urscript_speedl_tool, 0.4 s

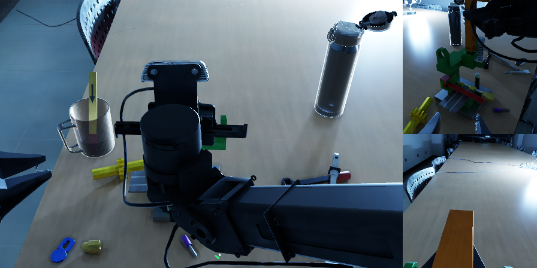R -24 361 495, 4 4 100, 100 1 -4, 16. L -218 404 395, 86 12 50, 50 5 -87, 29. Camera 600, 0 65 76, 100 0 0

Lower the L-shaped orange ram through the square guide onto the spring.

speedl(in_tool([-0.018, 0.001, 0.001, 0.00, 0.00, 0.00]), a=5) # right
rq_move(255) # right
speedl(in_tool([0.000, 0.000, 0.000, 0.00, 0.00, 0.00]), a=5) # left
rq_move(169) # left
